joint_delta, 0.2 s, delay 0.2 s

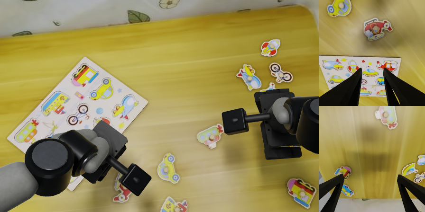R joints -53 74 -75 -141 -6 58 -58, 292 -188 137, -5 0 -100, 100 -2 -5, 89. L joints -64 74 -90 -136 -28 16 -61, 269 154 128, 0 -1 -100, -75 67 -1, 35. Camera 128 55 869, 31 -3 -95, -9 -100 0

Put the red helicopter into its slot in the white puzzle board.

L450455437550430353521501
